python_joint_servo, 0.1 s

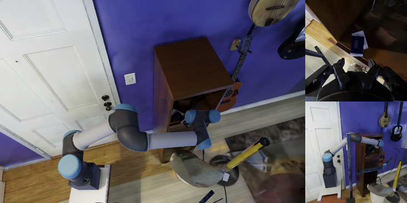R joints -261 -35 49 -86 -67 -131, 705 340 68, -36 33 -87, 69 72 -1, 71. Camera 446 -258 1325, 1 51 -86, 100 -1 0
arm.servo_j([-4.560, -0.607, 0.863, -1.494, -1.174, -2.292])
arm.gripper.move(0.071)

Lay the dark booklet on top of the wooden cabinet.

arm.servo_j([-4.547, -0.621, 0.915, -1.538, -1.170, -2.279])
arm.gripper.move(0.072)
